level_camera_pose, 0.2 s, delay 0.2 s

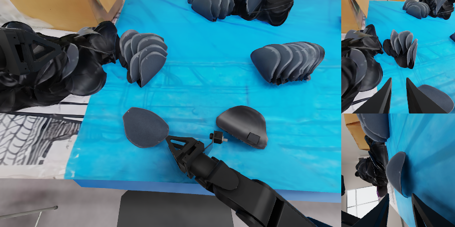R 2 409 142, -70 29 66, 20 96 -20, 35. L -250 206 277, 37 52 77, 93 -14 -34, 22. Base. Camera 451, 0 86 50, 100 0 0
R501602286430529566520596480035 L437551319537552577593486466022 B500500500

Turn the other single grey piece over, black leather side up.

R495604291430528566520596480036
